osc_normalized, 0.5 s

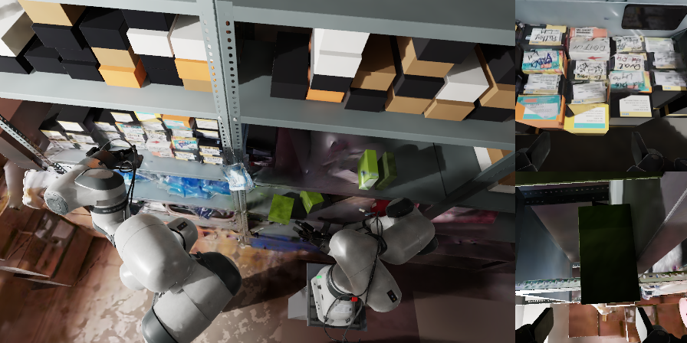R 323 -176 58, 49 87 -4, -6 -1 -100, 89. L 348 522 685, 85 0 -52, 0 100 0, 89. Camera -181 19 1520, 49 2 -87, 7 -100 2

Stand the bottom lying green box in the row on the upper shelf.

[0.079, -0.023, -0.069, -0.054, -0.029, -0.097, -0.99, 0.000, 0.000, 0.000, 0.000, 0.000, 0.000, -1.00]
